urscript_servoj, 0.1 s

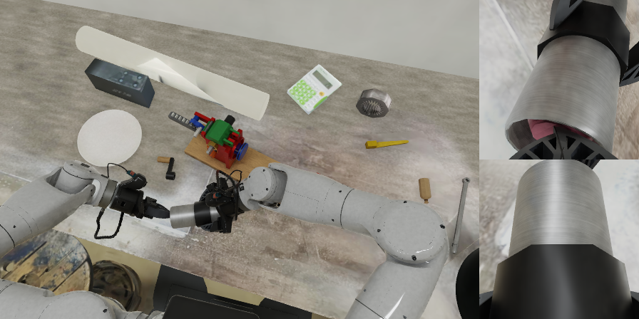R joints 11 -67 -36 -100 70 6 31, 303 114 39, -24 66 -71, 94 34 0, 68. L joints 5 1 27 -105 -81 34 -56, 274 212 43, 1 -86 -50, -50 -44 75, 0. Camera 105 -29 965, 38 9 -92, 23 -97 0
servoj([0.1980, -1.1774, -0.6277, -1.7489, 1.2298, 0.1090, 0.5383]) # right
rq_move(62) # right
servoj([0.0788, 0.0127, 0.4632, -1.8325, -1.4220, 0.5852, -0.9695]) # left
rq_move(255) # left

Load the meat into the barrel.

servoj([0.1990, -1.1754, -0.6266, -1.7497, 1.2298, 0.1089, 0.5398]) # right
rq_move(19) # right
servoj([0.0767, 0.0355, 0.4607, -1.8075, -1.3682, 0.5717, -1.0331]) # left
